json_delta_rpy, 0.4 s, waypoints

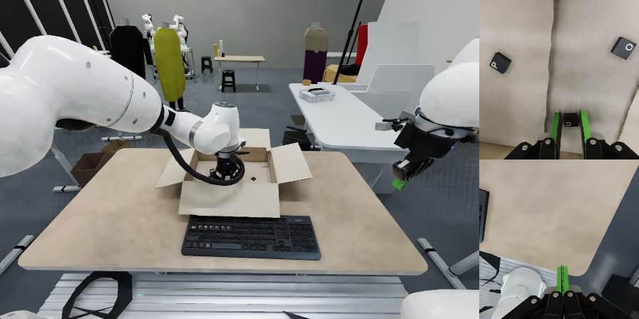R 314 -474 214, 0 0 -100, 34 -94 0, 0. L 485 20 22, 0 0 -100, 17 -99 0, 25. Camera -53 -23 574, 79 -1 -61, 0 -100 2

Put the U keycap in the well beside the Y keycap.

{"right": {"position": {"x": 0.0, "y": 0.2, "z": -0.1}, "rotation": {"roll": 0.1, "pitch": 0.0, "yaw": 0.0}}, "left": {"position": {"x": -0.1, "y": 0.0, "z": -1.3}, "rotation": {"roll": 0.0, "pitch": -0.2, "yaw": 0.0}, "grip": 0.00}}
